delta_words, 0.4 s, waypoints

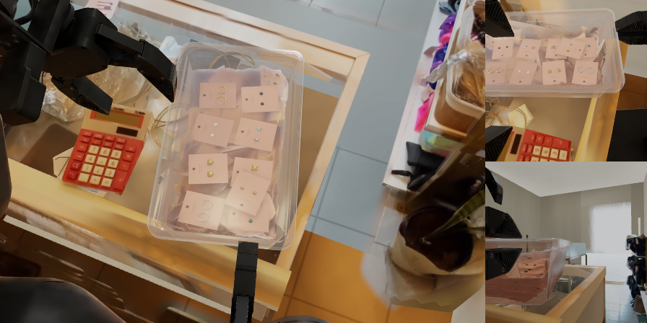R 12 638 171, 9 0 100, 0 100 0, 12. L -125 575 359, 46 89 -5, -88 46 10, 103. Camera 731, 1 90 43, 100 -1 0

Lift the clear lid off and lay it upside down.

R up 17 tipaway 0 close 12 L right 0
